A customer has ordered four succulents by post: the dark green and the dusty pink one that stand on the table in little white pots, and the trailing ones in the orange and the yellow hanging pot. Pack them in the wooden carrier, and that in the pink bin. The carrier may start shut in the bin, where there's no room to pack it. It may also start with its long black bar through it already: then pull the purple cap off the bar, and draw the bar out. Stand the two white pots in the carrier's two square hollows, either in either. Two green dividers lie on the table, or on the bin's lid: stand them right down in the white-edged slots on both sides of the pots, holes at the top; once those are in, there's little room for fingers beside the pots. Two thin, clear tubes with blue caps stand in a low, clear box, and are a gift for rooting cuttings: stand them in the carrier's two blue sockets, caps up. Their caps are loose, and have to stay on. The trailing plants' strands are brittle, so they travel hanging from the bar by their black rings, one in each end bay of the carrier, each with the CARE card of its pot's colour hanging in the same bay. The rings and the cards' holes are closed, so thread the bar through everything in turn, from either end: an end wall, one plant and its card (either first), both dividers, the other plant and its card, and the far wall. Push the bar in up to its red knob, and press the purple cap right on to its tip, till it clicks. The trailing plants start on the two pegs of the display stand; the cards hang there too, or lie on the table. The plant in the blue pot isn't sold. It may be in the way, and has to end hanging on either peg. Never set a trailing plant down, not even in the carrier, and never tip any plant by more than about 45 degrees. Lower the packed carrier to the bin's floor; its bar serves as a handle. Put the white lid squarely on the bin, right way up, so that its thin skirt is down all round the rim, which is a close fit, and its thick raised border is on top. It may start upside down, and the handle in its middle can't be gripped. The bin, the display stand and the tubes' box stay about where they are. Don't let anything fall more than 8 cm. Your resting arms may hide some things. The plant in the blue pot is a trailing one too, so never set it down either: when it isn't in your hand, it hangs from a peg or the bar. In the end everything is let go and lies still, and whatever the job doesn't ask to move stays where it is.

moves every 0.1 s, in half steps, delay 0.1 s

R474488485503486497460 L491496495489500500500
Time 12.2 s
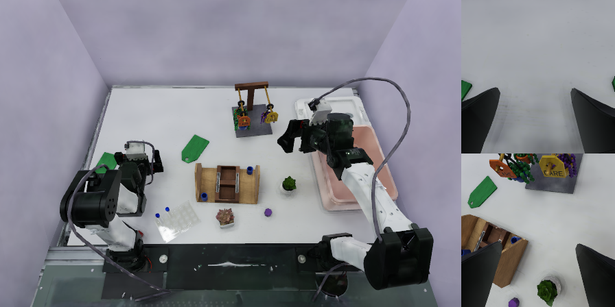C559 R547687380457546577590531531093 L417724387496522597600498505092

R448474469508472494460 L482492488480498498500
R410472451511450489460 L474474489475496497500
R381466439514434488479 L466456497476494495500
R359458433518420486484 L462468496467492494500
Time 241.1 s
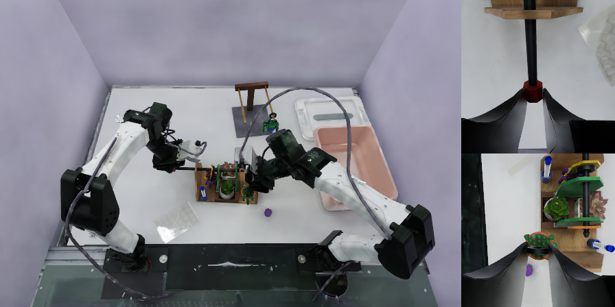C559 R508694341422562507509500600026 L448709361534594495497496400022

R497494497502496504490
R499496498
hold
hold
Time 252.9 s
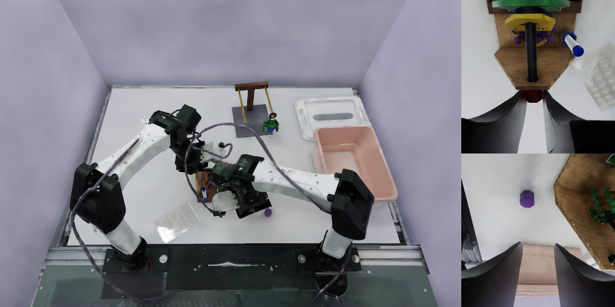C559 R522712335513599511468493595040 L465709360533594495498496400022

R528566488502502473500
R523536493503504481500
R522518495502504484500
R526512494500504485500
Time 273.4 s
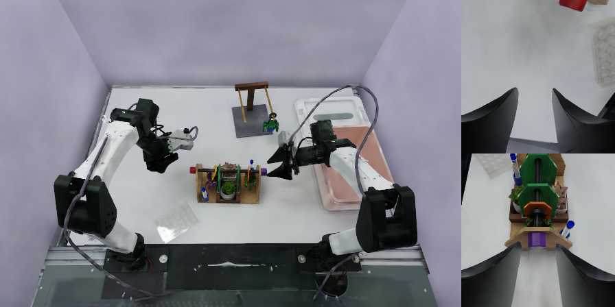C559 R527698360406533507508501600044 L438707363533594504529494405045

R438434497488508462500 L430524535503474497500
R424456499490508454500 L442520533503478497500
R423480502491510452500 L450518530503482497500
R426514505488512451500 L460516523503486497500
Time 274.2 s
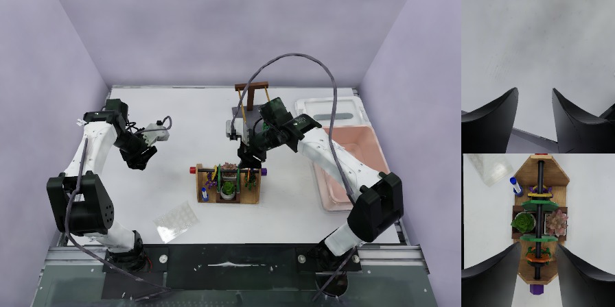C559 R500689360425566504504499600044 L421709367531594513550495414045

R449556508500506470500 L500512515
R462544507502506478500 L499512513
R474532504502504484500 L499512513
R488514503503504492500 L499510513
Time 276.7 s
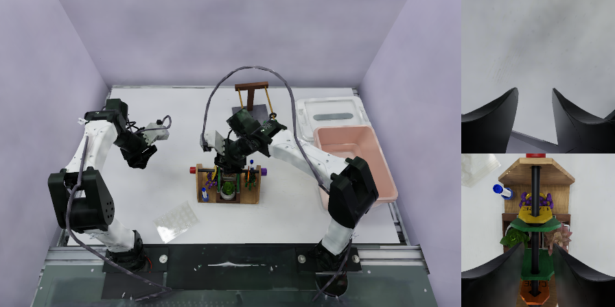C559 R491702361434575507506496600036 L421710369532594513550495413045

R510536494496500495500
R512536493494500496500
R512534493494500496500
R512532493494500496500
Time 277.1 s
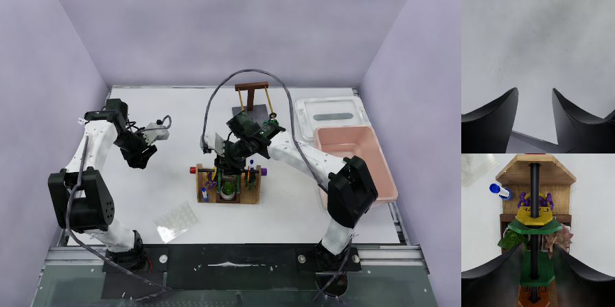C559 R491704361434575507506496600036 L421710369532594513550495413045

R511528491494500496500
R512522493
R512520493
R511520491
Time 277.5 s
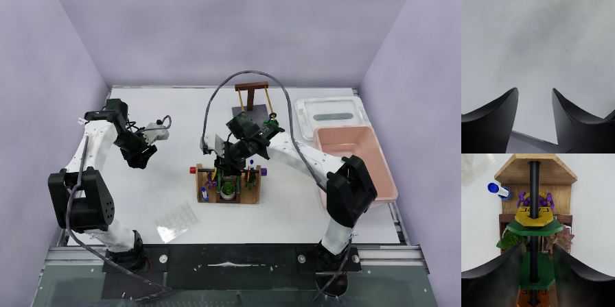C559 R491705361434575506506497600036 L421710369532594513550495413045

R511520489
R511518491
R507510495
R504502498
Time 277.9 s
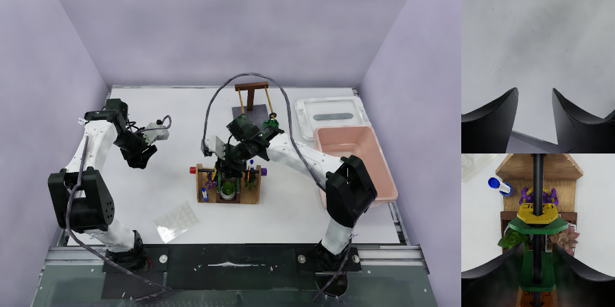C559 R492708360436577505506498600036 L421710369532594513550495413045

hold
hold
R502500499500500500464
R502500499500500500464
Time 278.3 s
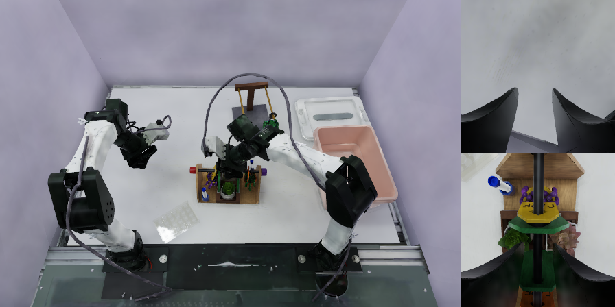C559 R493708360436577505506498600024 L421710369532594513550495413045

R499498498500500500477
R500500500500500500492
R500500500500500500492
R500500500500500500492
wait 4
R505468496
R507440491
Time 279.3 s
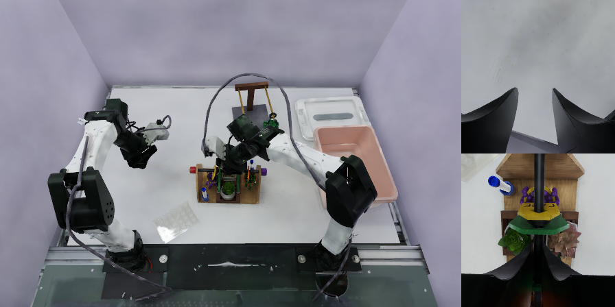C559 R493708360436576505506499600009 L421710369532594513550495413045

R513416490
R517398493503502501492
R523376499507508506491
R527360508511512511491
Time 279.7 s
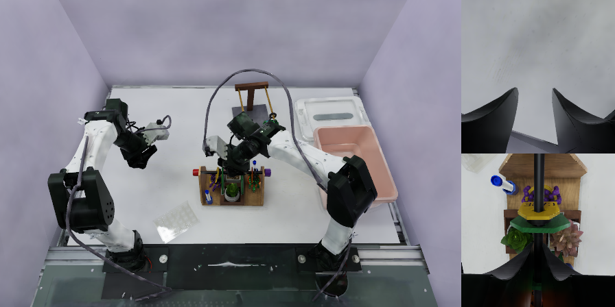C559 R496704357441581500507505600009 L421710369532594513550495413045

R541340509514520512491
R553324508516524513491
R560314503516528513491
R564314497516528513491
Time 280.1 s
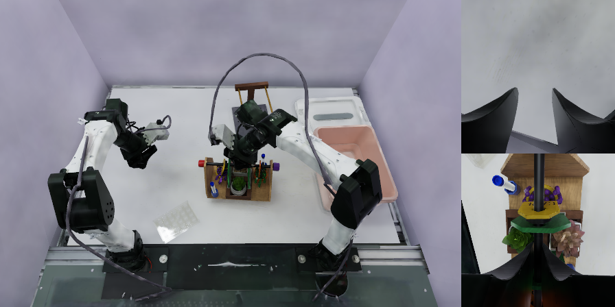C559 R503690359441581506516504599009 L421710369532594513550495413045

R565330495510528509491
R565348495507530506491
R572360496506532504491
R579370497506536504491
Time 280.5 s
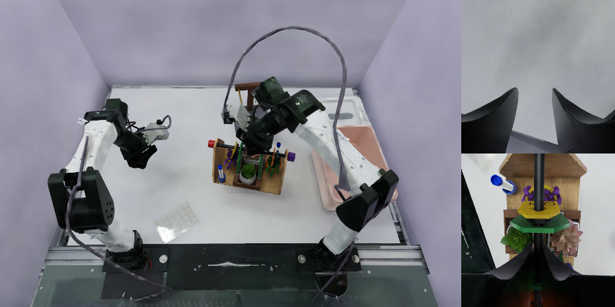C559 R512670360442580515529503596009 L421710369532594513550495413045

R592380498510540504491
R601386499513544505491
R610400500516548506491
R616404497520550507491
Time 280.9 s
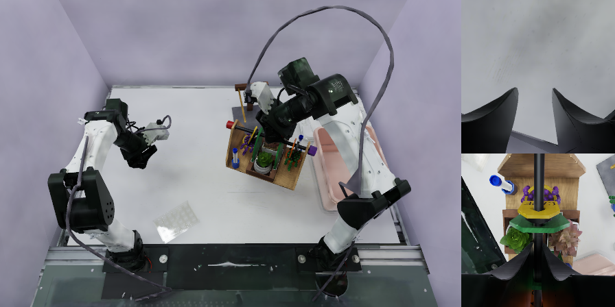C559 R524658361445580525545503589009 L421710369532594513550495413045

R621426495518552508491
R624440492518554506491
R625446498521554504491
R621456504523554503491
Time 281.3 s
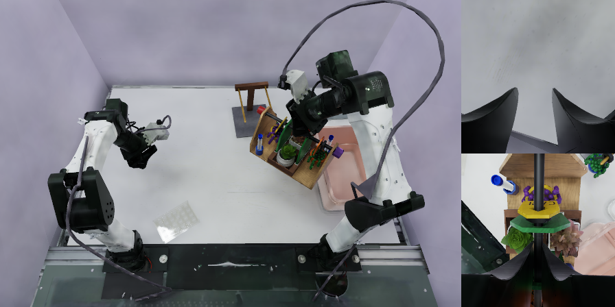C559 R546653362456580541570502571009 L421710369532594513550495413045

R619466511522552502491
R618472514522552502491
R619474520526552500491
R617476525527552497491
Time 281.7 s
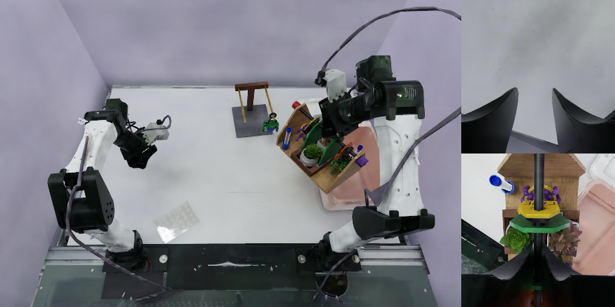C559 R566654362469581550587503549009 L421710369532594513550495413045

R614482530526548496491
R612488536526548494491
R609496537526544494491
R603500535525542492491
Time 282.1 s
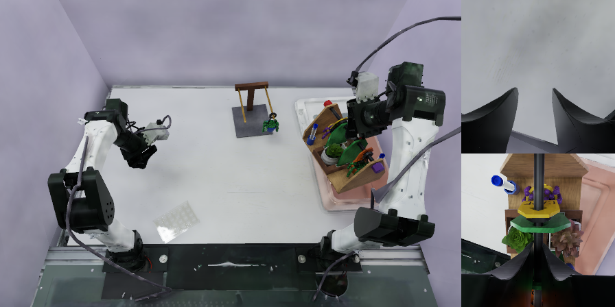C559 R583660364483582555597504525009 L421710369532594513550495413045

R590494530524536490491
R581486527526532489491
R562476524526524489491
R550474521524520490491
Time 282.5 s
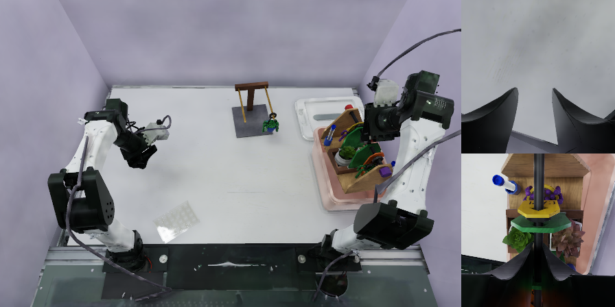C559 R596667365492583555600504508009 L421710369532594513550495413045

R531464517523512488491
R518460518523508488491
R511456517523506488491
R511456515523504488491
